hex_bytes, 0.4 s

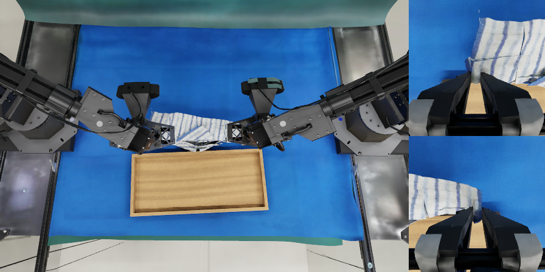R 130 702 220, -3 96 28, 100 2 4, 8. L -137 703 210, -1 96 29, 100 0 4, 9. Camera 790, 1 96 29, 100 -1 0

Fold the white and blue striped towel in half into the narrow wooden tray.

6188057CC7FC79B7FBFFF6128077CC7EE7A2808FFF
